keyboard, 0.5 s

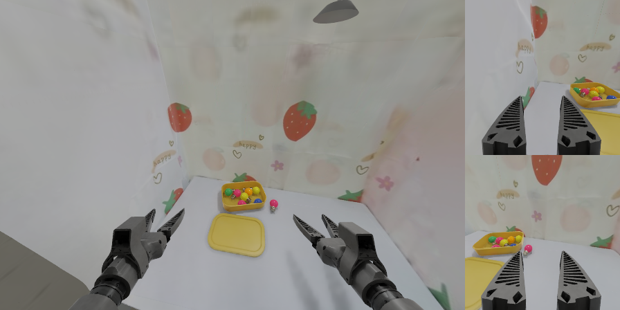R 294 462 293, 0 40 92, 100 -1 0, 99. L -240 440 301, -2 36 93, 100 0 2, 99. Base. Camera 607, 0 53 85, 100 0 0

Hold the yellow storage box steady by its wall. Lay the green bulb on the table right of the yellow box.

R> a39 f8 w29 k4 q17 l2 x48 L> d40 f19 w31 k4 q1 l1 x69
